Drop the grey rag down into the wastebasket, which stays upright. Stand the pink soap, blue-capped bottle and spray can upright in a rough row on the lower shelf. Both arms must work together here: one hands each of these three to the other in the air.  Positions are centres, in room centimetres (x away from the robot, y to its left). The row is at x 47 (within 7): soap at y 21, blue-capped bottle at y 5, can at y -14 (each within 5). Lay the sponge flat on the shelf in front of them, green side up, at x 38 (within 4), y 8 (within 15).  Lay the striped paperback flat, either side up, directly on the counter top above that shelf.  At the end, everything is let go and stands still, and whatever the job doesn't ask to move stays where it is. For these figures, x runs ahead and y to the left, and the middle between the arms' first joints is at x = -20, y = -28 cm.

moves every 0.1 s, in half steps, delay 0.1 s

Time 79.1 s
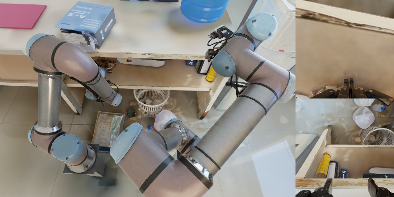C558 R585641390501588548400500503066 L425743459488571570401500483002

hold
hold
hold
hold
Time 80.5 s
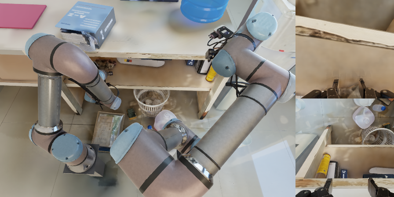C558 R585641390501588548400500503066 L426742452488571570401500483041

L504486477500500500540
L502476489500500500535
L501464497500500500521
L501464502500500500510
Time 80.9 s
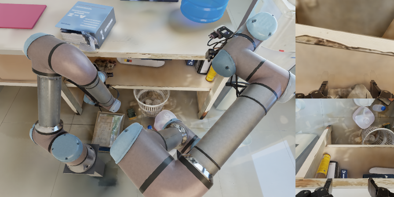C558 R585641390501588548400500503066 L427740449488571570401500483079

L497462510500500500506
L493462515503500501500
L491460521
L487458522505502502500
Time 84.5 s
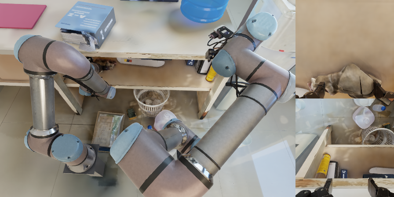C558 R585641390501588548400500503066 L419740466501570571400500501087

L498516507
L500506504
hold
hold
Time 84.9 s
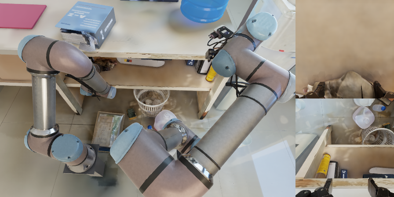C558 R585641390501588548400500503066 L419743467501571571400500501087

hold
hold
L500500500500500500460
L500500500500500500460
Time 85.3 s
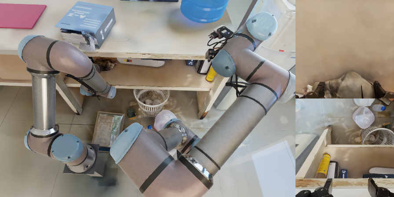C558 R585641390501588548400500503066 L419743467501571571400500501087

L500500500500500500460
hold
L500500500500500500460
L500500500500500500460
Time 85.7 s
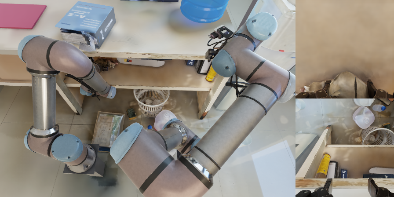C558 R585641390501588548400500503066 L419743467501571571400500501065

L499500498500500500460
L497502499500500500460
L497502499498500501460
L497502499498500501460
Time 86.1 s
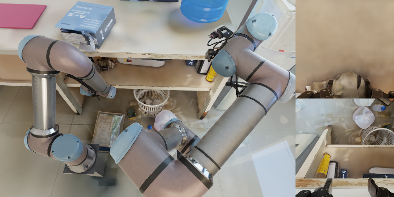C558 R585641390501588548400500503066 L419743467501570571400501502058

L497504499498500501460
L497504499498500501460
L497502499501500502460
L496502500501498502460
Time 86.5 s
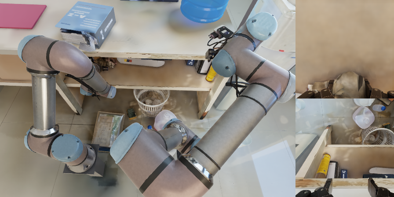C558 R585641390501588548400500503066 L420743467502571571400501502056

L496502500
L497504499
L499504498498500501460
L499504498498500501460
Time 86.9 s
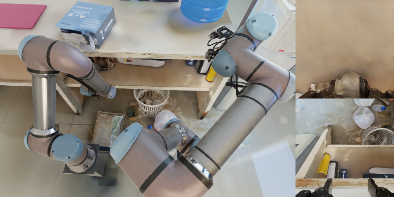C558 R585641390501588548400500503066 L419743468501570571400500501051

L499504498498500501460
hold
hold
hold
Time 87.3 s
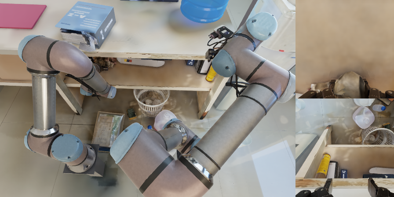C558 R585641390501588548400500503066 L419743468501570571400500501051

hold
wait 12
L501482480497502499490
L504442441494506500490
L504408396489510500490
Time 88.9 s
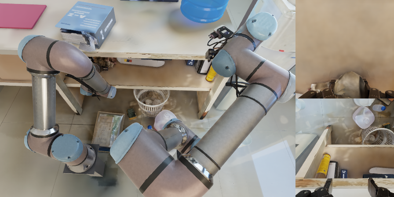C558 R585641390501588548400500503066 L419742467501571571400500501051

L506398385489512500490
L505418404491510499490
L503446435494506500490
L501470463
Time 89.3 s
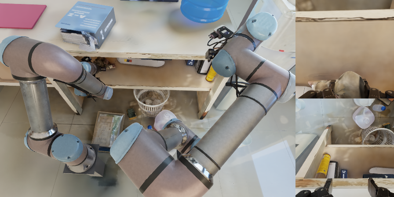C558 R585641390501588548400500503066 L419732455503574567400500505051

L502484482
L501492491
L500494496
L502496499
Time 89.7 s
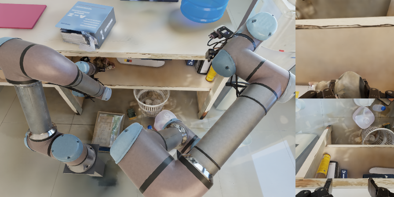C558 R585641390501588548400500503066 L419730452504575566400500506051

hold
hold
hold
hold
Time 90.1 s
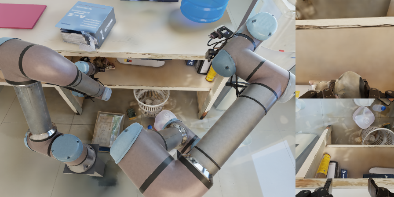C558 R585641390501588548400500503066 L419729452504575566400500506051

hold
hold
hold
hold
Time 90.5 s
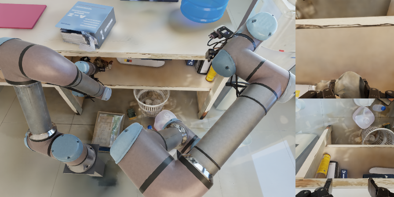C558 R585641390501588548400500503066 L420729452504575567400500506051

hold
hold
hold
hold
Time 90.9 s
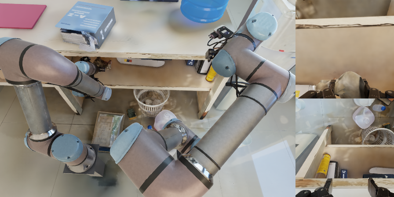C558 R585641390501588548400500503066 L420729452504575567400500506051

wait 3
L503498480496502500490
L510494434487508500490
L516494372474514499490
L520496315464520501490
L518502286458520501490
L513506305462518501490
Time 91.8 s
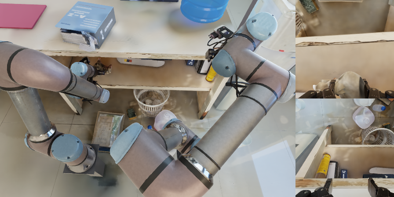C558 R585641390501588548400500503066 L421729439507580559401501511051

L506508357472512500490
L502506409483508500490
L501504451489504500490
L502502476
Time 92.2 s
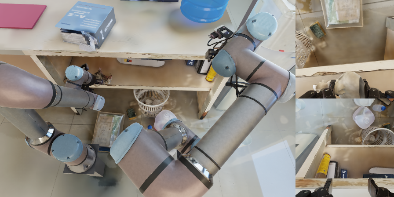C558 R585641390501588548400500503066 L422729420510587548401502516051

L500500489
L500500496
hold
hold
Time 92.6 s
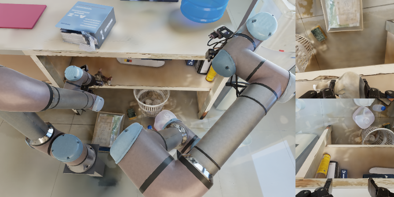C558 R585641390501588548400500503066 L422730418510588546401503517051

hold
L503498486498502501490
L508494448493508503490
L511494398485514506490
L509498353480520510490
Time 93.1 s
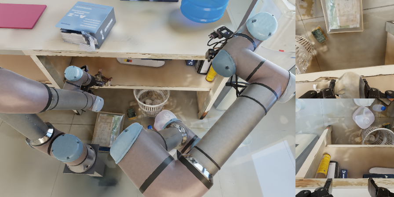C558 R585641390501588548400500503066 L423729416510589545402502518051

L502506335476522511490
L498510351478520510490
L495510395486514507490
L497508435491508505490
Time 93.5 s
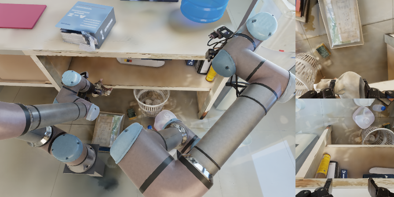C558 R585641390501588548400500503066 L423729398510593536403501526051

L497506465494504502490
L498504484
L499502492
hold
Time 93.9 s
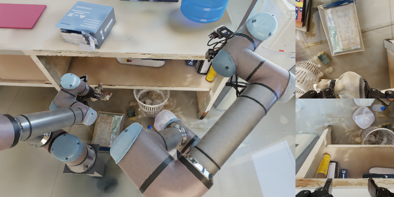C558 R585641390501588548400500503066 L423730392510594533404500529051

hold
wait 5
L508502504
L529506504499496498490
L559512504499492498490
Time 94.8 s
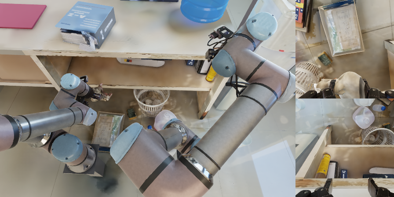C558 R585641390501588548400500503066 L423730392510594532404500529051

L592518502499486496490
L620522496498482494490
L639526489497480493490
L641526483497480493490
